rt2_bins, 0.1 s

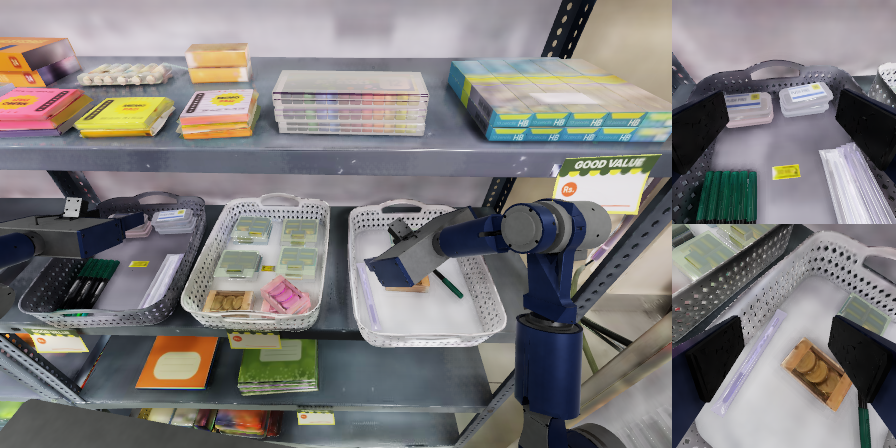R 538 -19 105, 52 41 -75, 71 -70 11, 66. L 534 527 129, 88 8 -47, 8 -100 0, 86. Base. Head 10 42. Camera 115 11 551, 74 11 -67, 15 -99 0

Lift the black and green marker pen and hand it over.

0 134 110 121 125 129 124 61 128 128 128 128 128 128 0 128 128 128 128 128
